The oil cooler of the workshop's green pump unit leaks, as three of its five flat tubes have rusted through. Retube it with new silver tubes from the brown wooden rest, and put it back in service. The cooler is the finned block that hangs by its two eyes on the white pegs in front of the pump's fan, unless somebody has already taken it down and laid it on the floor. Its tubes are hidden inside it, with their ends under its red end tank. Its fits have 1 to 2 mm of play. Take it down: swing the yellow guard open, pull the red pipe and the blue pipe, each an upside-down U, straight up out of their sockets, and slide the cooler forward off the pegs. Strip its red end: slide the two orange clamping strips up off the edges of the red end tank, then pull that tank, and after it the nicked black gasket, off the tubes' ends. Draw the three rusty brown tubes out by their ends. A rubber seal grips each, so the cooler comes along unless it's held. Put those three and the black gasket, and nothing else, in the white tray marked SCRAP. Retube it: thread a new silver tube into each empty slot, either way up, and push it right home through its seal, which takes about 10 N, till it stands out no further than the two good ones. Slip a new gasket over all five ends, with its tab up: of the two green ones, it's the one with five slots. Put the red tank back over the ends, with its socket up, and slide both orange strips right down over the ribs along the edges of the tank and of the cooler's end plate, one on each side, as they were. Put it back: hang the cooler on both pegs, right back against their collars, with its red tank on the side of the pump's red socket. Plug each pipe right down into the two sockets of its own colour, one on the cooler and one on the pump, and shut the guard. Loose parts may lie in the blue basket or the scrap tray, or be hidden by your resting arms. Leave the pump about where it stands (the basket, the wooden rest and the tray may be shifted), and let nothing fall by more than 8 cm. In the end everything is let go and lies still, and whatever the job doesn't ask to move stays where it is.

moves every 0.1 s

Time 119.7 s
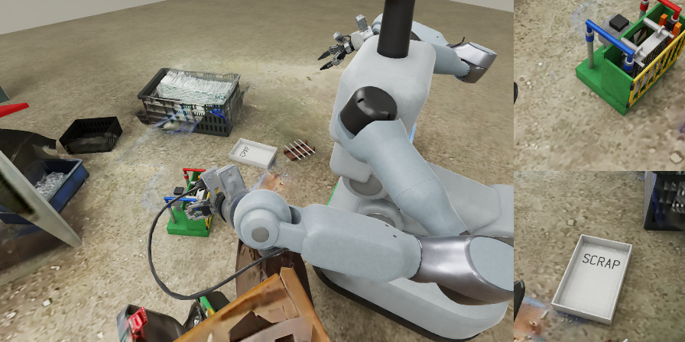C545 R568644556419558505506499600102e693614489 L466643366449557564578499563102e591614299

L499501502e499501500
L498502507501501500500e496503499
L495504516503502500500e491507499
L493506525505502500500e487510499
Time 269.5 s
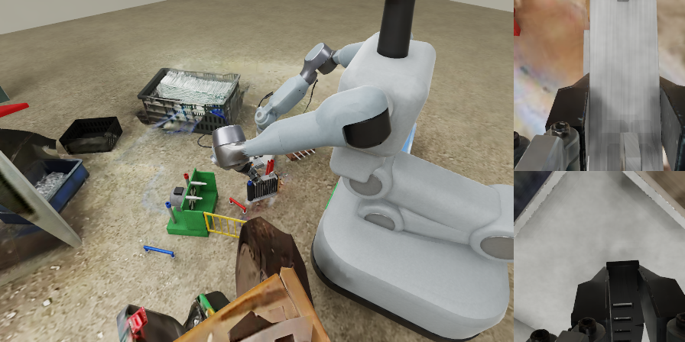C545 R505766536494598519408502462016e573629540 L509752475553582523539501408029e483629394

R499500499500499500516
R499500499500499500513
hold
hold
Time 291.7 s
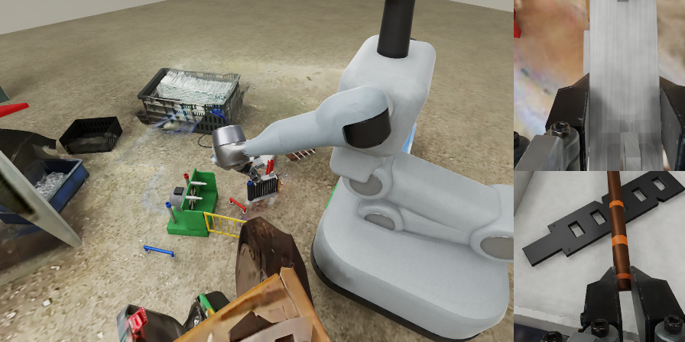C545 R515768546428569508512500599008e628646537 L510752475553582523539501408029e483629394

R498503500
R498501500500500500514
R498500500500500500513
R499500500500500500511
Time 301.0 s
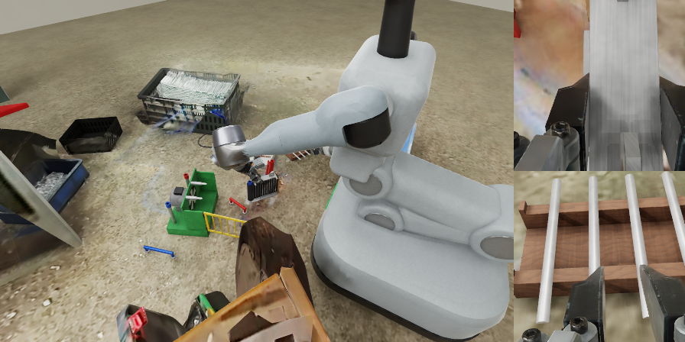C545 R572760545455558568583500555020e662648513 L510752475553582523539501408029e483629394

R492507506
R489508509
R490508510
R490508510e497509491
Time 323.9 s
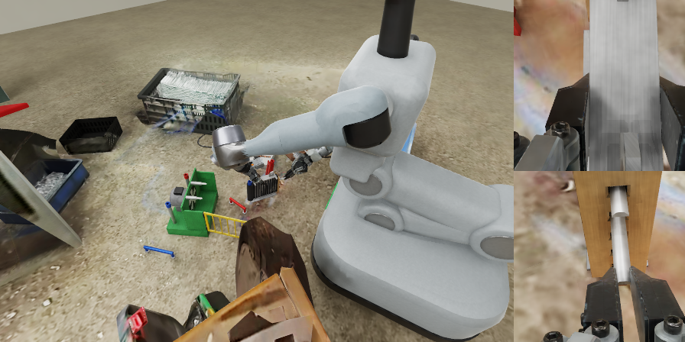C545 R533759485425559469462501592008e647646528 L509753475553582523539501408029e483629394

R489498496
R486499494
R487499495
R487498496
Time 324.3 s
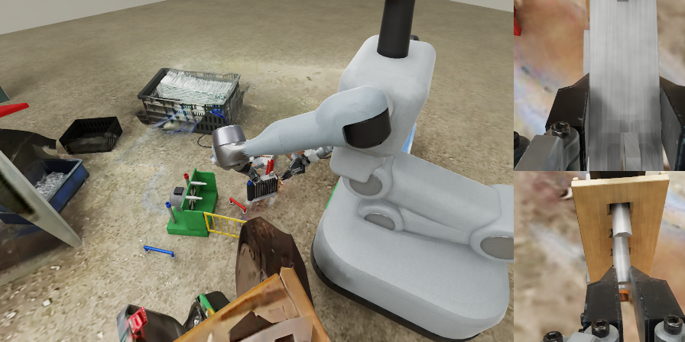C545 R530759484425559469462501592008e646648528 L509753475553582523539501408029e483629394

R484498494
R486497494
R489498496
R490498497
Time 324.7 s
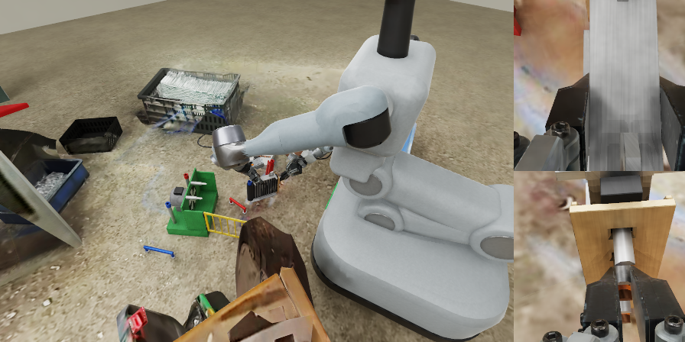C545 R526759483425559469462501592008e644650527 L509753475552582523539501408029e483629394

R489498496
R488497495
R490497495 L503500500
R492497496 L505500500
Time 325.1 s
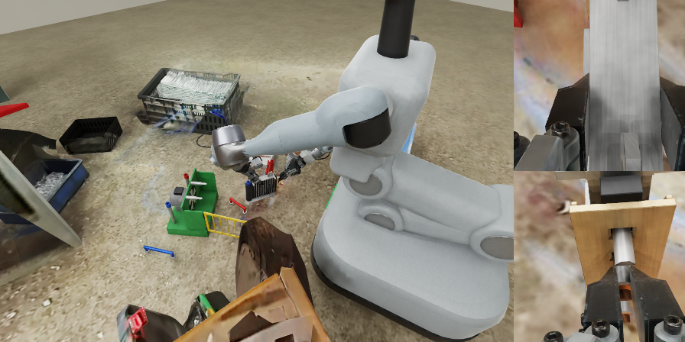C545 R525759482425559469462500592008e643650527 L507753475552582523539501408029e483629394

R497498497499500501514 L506500500
R501498499499500501513 L506500500
R505497501499500501511 L506500500
R509497503 L506500500
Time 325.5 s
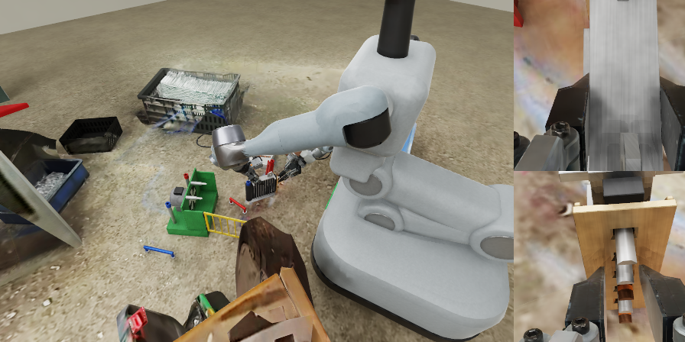C545 R525758482425558468462501592019e643650527 L507753475552582523539501408029e483629394

R509497503e502492507 L506500500
R507496502e501493507 L506500500
R506496503 L506500500
R504496502 L506500500
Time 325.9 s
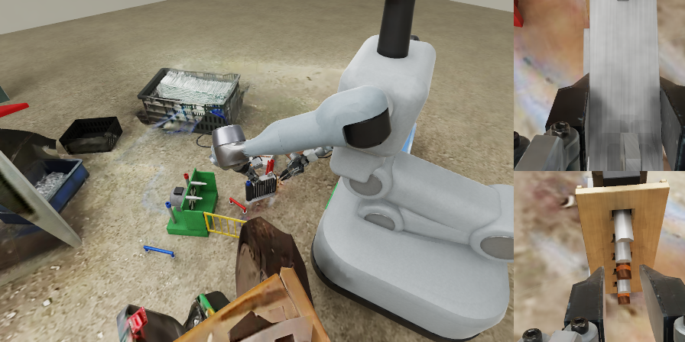C545 R529758484425558468462501592020e645647529 L507753475552582523539501408029e483629394

R504497501 L506500500
R504497501 L506500500
R504497502 L506500500
R504498502 L506500500
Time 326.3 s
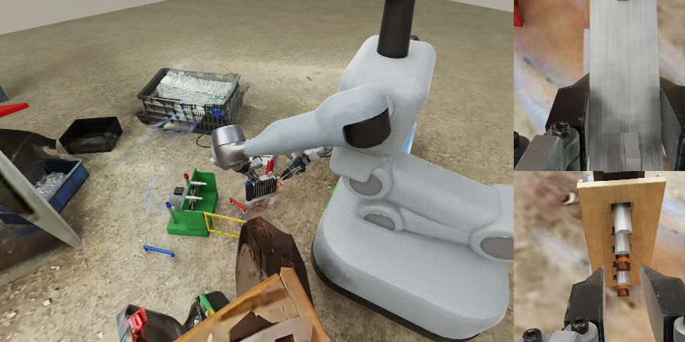C545 R531757484425558468461501592020e645646530 L507753475552582523539501408029e483629394

R504498501 L506500500
R504497501 L506500500
R504497502 L506500500
R504497502 L506500500
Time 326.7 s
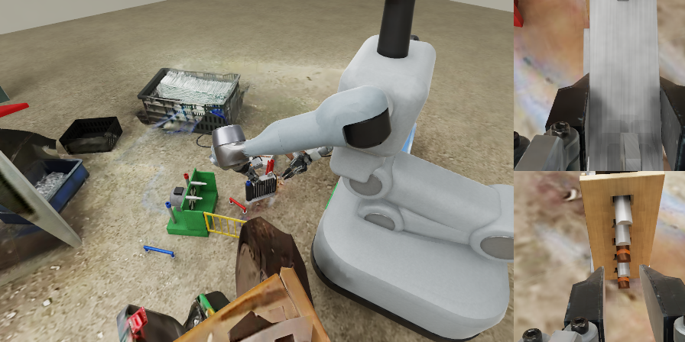C545 R533756485425558468461501592020e646645530 L507753475552582523539501408029e483629394

R504497502 L506500500
R503497502 L506500500
R503497502 L506500500
R503497502 L506500500
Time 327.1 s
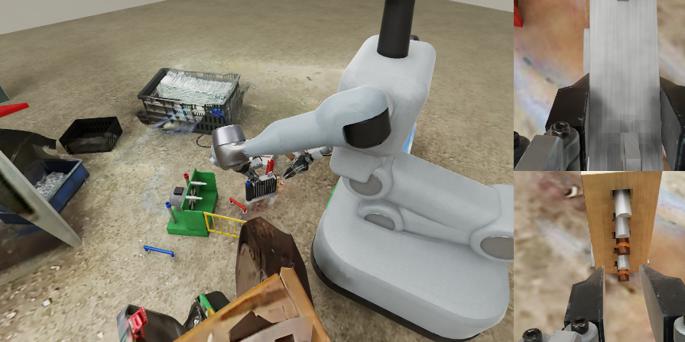C545 R534756485425558468461501592020e647643531 L507753475552582523539501408029e483629394

R502498502 L506500500
R500498501 L506500500
R499498501 L506500500
L506500500
L506500500
L506500500
L506500500
L506500500
L506500500
L506500500
